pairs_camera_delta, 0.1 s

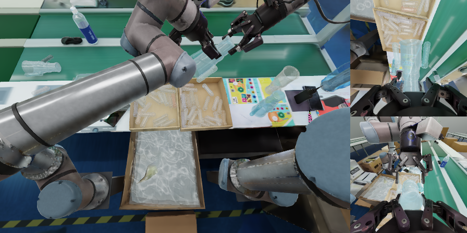R 197 -267 522, -70 39 60, -21 -91 35, 63. L 148 -257 516, 68 12 73, -21 -92 34, 87. Camera 755, 2 -36 -93

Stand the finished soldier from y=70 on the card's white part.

R: position x=+0 y=+0 z=+0 grip=-40 | L: position x=-7 y=-2 z=-8 grip=+1
